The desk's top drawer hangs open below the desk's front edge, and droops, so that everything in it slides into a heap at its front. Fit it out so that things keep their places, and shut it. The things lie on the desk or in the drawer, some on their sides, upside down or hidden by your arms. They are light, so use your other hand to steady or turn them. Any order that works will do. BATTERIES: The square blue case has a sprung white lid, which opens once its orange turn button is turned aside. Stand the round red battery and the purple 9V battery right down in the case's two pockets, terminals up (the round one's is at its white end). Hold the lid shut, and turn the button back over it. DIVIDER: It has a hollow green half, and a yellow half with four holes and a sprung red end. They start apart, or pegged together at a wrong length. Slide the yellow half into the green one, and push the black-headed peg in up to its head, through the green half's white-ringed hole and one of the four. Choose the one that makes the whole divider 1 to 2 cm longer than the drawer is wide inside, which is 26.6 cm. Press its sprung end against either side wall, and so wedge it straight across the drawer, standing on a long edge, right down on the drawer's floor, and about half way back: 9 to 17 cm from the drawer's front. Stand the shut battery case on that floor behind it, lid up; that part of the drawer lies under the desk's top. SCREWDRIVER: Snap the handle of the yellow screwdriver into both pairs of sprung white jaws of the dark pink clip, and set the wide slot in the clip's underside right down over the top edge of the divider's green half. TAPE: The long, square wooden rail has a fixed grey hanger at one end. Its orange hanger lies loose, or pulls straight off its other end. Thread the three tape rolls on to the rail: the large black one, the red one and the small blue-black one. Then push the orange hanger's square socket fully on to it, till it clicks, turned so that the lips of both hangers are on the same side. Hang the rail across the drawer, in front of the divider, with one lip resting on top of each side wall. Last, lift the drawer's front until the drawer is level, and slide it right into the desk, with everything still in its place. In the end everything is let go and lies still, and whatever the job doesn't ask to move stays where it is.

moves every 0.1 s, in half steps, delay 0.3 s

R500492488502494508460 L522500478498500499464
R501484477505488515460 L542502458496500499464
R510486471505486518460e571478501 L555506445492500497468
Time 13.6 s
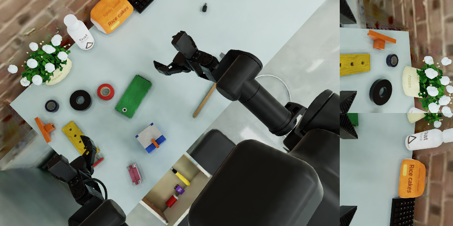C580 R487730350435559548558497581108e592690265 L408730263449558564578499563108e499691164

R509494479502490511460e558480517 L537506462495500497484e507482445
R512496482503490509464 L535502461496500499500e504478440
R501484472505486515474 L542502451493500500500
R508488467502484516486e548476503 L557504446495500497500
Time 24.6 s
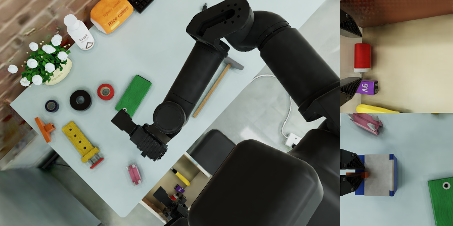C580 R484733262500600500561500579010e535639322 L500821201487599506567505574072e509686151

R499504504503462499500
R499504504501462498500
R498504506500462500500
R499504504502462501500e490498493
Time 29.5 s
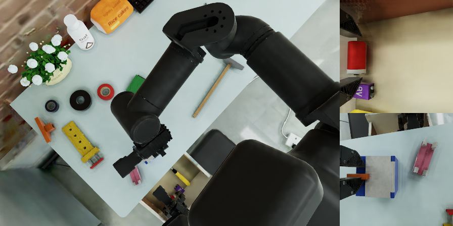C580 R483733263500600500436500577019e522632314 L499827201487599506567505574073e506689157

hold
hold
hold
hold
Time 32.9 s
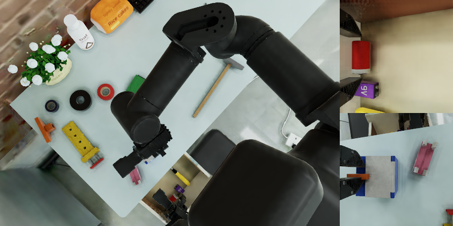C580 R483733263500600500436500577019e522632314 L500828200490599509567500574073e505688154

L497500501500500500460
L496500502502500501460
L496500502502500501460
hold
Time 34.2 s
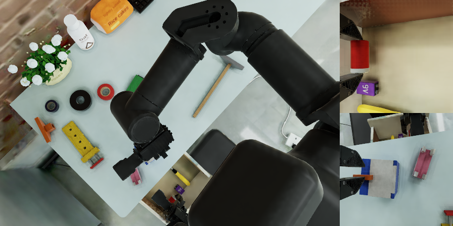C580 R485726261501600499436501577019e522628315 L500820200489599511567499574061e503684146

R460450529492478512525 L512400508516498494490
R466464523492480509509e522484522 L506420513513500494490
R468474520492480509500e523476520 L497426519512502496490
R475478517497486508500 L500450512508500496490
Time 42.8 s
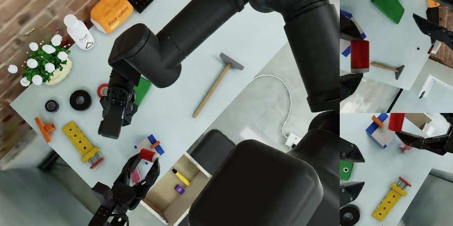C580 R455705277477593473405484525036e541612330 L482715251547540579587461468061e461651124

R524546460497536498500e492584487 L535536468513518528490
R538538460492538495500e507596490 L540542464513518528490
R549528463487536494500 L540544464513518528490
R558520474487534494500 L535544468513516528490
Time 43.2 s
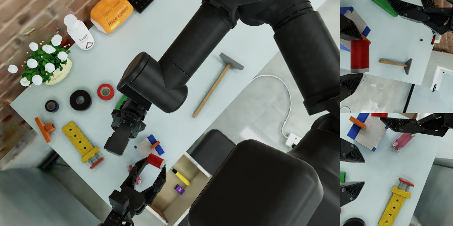C580 R458715271471593479412483545036e538622328 L487720247548542577588480456061e462650123

R564520480487530494500 L530540472511514524490
R553514485489524495500 L524532478508510517490
R545512489492518495500 L512532493505506511490
R536508493493514496500e526506508 L503534502503504507490
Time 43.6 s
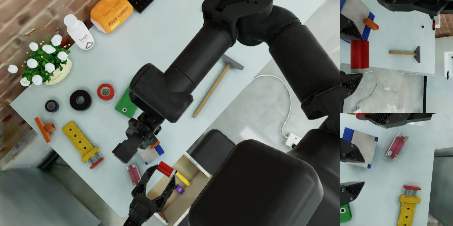C580 R469721265470593481426490567036e542639327 L494728240548545575583504444061e465652121

R532506495495510497500e522496510 L498530506504504505490
R526504500497508498500 L498522506
R520504499496508499500 L499520504501502503490
R518504498497506501500 L499516504502502504490
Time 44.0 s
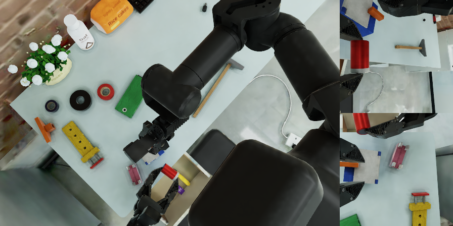C580 R477723262470593479435497576036e549645327 L496735239548547574580512441061e468655122

R516502498498506499500 L499514504
R514502497497506498500 L501514503501502503490
R513502499498506499500 L501512503
R513502499498504499500 L501510503502502504490
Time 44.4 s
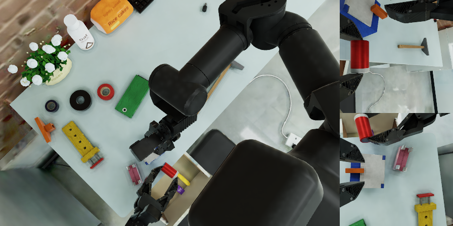C580 R481724262470593478439498579036e552646328 L496739239548547574579514440061e470659124

R508500498e506492506 L500506500
hold
hold
hold
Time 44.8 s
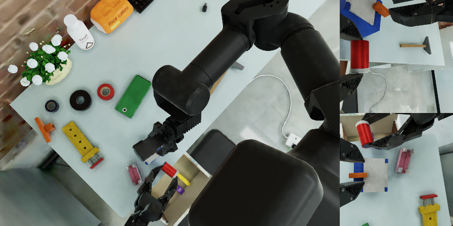C580 R484725261470593478441500581036e554647328 L496741240548547574578516439061e471661125

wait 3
R499512502 L493504510
R499522502 L489508517
R501524503500498500500 L490508515500498500490
R502522501 L492506509
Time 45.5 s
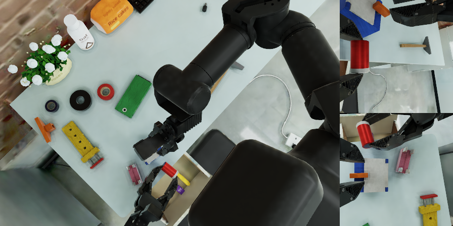C580 R484725261470593478441500581036e554646329 L496741240548547574578517439061e471661125

R501518503 L496506507
R502518501 L496504507
R501518503 L497504505
R502516501500498500500 L497504505
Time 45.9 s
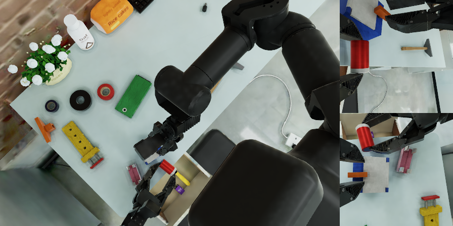C580 R484729261470593477440500580036e555647328 L494743242547547575578517440061e472663127

R502508501 L497504505
L497504505
R499502502500500500464 L498504503
R499502502500500500464
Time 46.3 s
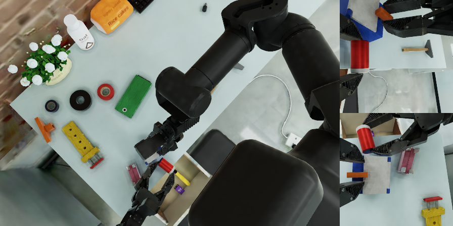C580 R484732262470593477440500580036e555648328 L493743244547547575578517440061e472664127

R499500502502500501474
R500500500500500500491
R500500500500500500490
R500502500500500500490
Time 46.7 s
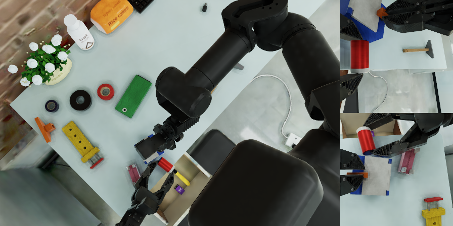C580 R484732262470592477439500580010e555648328 L493744244547547574578517440061e472665128

hold
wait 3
R500500500500484500490
R500500500500468500490
R502500504503462499490
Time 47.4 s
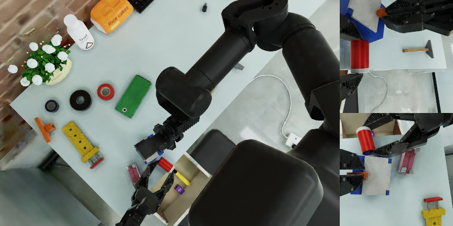C580 R484732262470592477439500579010e555647328 L493744244547547574578517440061e472665128

R503500502503460499490
R503500502503460499490
R502502504503460499490
R502502504502460501490
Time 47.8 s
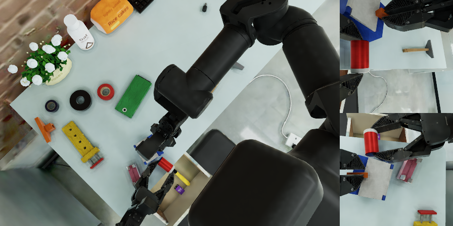C580 R483732261476592470423500564010e553642330 L493744244547547574578517440061e472665128

R502502504502460501490
R502502504501462498490
R501502503501462498490e482482498
R501502503503460499490e483486496
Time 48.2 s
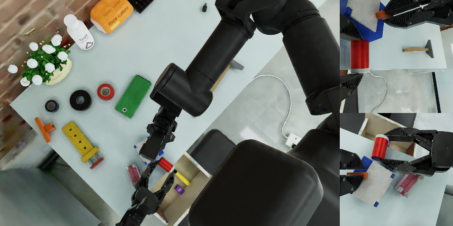C580 R484732261485592465408499539010e550634331 L493744244547547574578517440061e472665128

R499502502502462501490
R499502502500462500490
R498500503500462500490
R498500503502462501490
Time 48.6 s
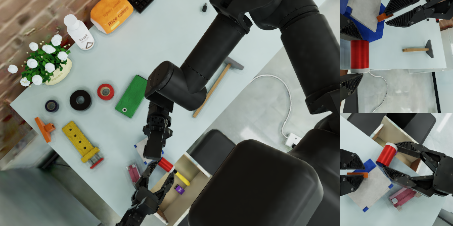C580 R484732261496592462401500511010e547630331 L493744244547547574578517440061e472665128

R499502502502460501490
R497502501502460501490
R497502501500462500490
R496502502500462500490
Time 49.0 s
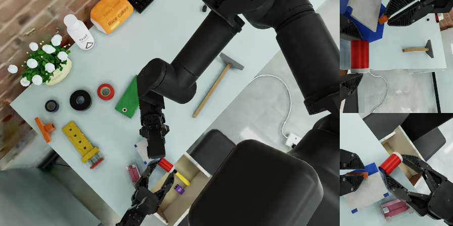C580 R484732261506592462402499482010e542628329 L493744244547547574578517440061e472665128

R497502501502462501490
R497500501502460501490
R497500501500460500490e472520477
R496502499500478500490e485518486
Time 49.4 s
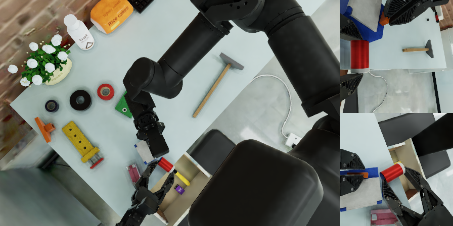C580 R484732261516592466411499455010e536628326 L493744244547547574578517440061e472665128

R492502495
R497500498
R497500498
R497500498
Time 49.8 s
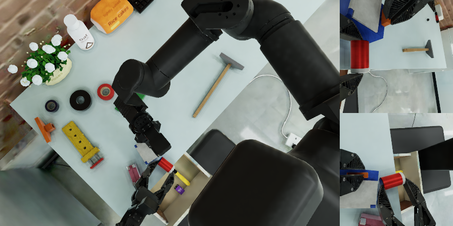C580 R484732262523593470422500437010e532629323 L493744244547547574578517440061e472665128

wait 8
R500500500500500500514 L508472488
R500498500500500500510 L515446477501498498490
R502498501501500498508 L514462478
R502496501 L499474468500496488490
R500494500 L479466460503488478490
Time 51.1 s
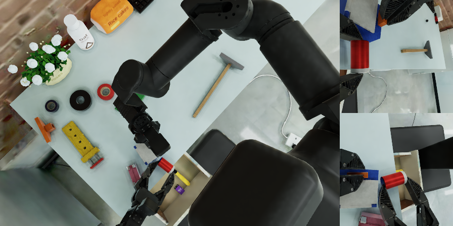C580 R484732261523593470422499438014e531629323 L493740243547547575579517441061e471663126

R507466504 L463478454502484475490
R511438509e526474522 L459494456503482473490
R504446512e526480519 L473502468500488481490
R507448514501504503500 L472504470500488481490
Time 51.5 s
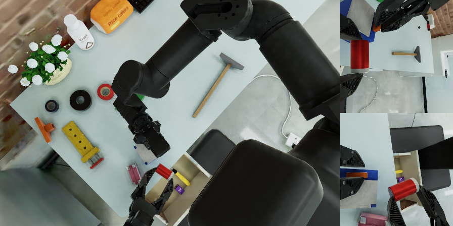C580 R485731261524592470422500438019e532629323 L491732238547539579584510446061e468655122

R519440522503506502500 L463494469505486474490
R513448523505504503500 L468502472502488482490
R501464524512514508534 L467498478502488479490
R494470532518526512534 L458488477504486472490
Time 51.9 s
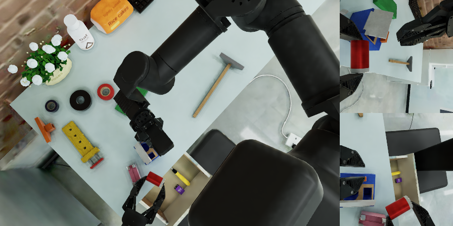C580 R487721263523593470421500439019e537624327 L484730232543529585590496456061e469654121

R486472536520530513526 L450488481505486467490
R481476533520530513509 L449486490506486466490
R468470534516532513500 L447482501506488468490
R455460535512532510500e509490504 L451482506506490468490
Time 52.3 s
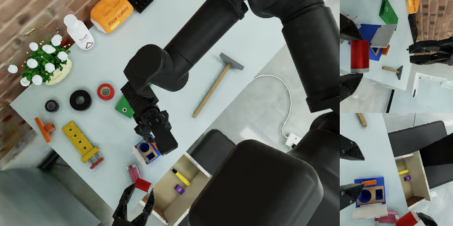C580 R486714269513596477413500450047e543617331 L475728227539519590591480465061e471655121

R466470526507522507500e504498501 L470488506503494481490
R466472516501516503500 L477490509503498485490
R455466521499520502500 L473484511504498479490
R441458528499524504500 L466482516505496477490
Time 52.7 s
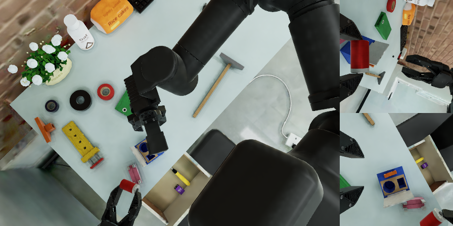C580 R479708276501599486404497471052e545613332 L464724228534506594588461471061e471658123

R459468519499514504500 L479488510503498485490
R457470517501514503500 L478488515504500486490
R447466518499520502500 L472484520503500481490
R436458520498522503500 L466480526504498479490
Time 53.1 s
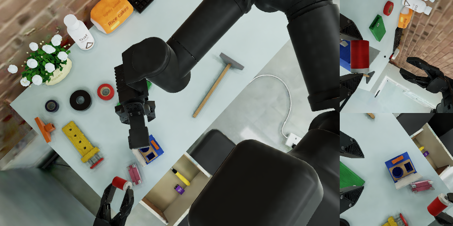C580 R470702280497599486401495484052e544612331 L458722230531499595582450473061e470659124

R457470515499514502500 L479484517504500486490
R454498508499514502500 L475482527502498479490
R443522506497520501500 L468480538499498468490
R460522502497514501500e476530486 L476480532502500479490
